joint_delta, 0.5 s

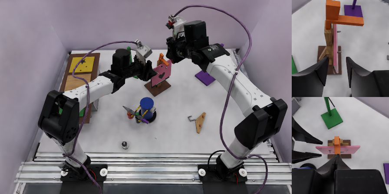R joints 25 97 99 -31 -10 -6, 433 -73 294, 71 52 -48, 59 -81 0, 0. L joints -28 101 73 11 26 3, 425 -6 202, 54 -79 -28, -81 -58 10, 35. Camera -133 7 827, 54 2 -84, 1 -100 -3

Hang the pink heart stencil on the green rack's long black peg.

L495502515511489494465
